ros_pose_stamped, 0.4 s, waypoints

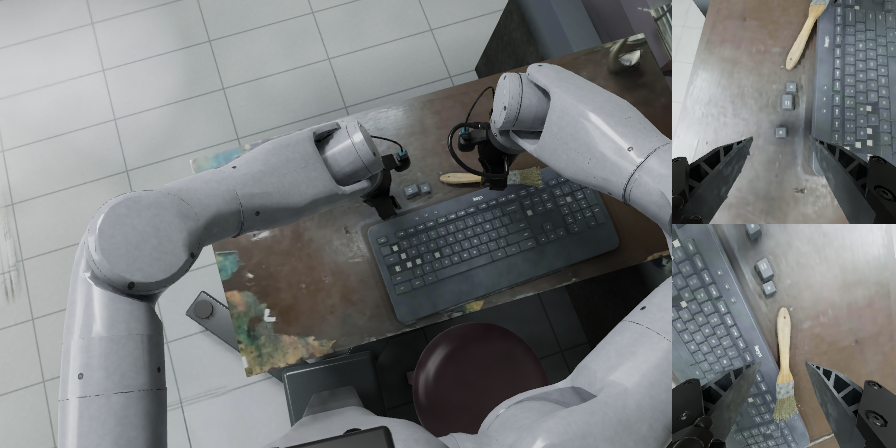R 407 -363 79, 0 0 -100, 96 -28 0, 51. L 407 -170 67, 8 -33 -94, -97 -22 0, 66. Camera 142 -29 990, 23 -5 -97, -21 -98 0
right_pose: {position: {x: 0.4074, y: -0.3634, z: 0.0793}, orientation: {x: -0.798, y: -0.602, z: 0.001, w: 0.000}}
right_gripper: {position: 0.0513}
left_pose: {position: {x: 0.4069, y: -0.1700, z: 0.0669}, orientation: {x: 0.770, y: -0.614, z: 0.136, w: 0.107}}
left_gripper: {position: 0.0660}

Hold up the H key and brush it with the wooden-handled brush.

right_pose: {position: {x: 0.4063, y: -0.3670, z: 0.0202}, orientation: {x: -0.787, y: -0.617, z: -0.003, w: -0.001}}
right_gripper: {position: 0.0397}
left_pose: {position: {x: 0.4097, y: -0.1737, z: 0.0133}, orientation: {x: 0.767, y: -0.618, z: 0.136, w: 0.107}}
left_gripper: {position: 0.0300}
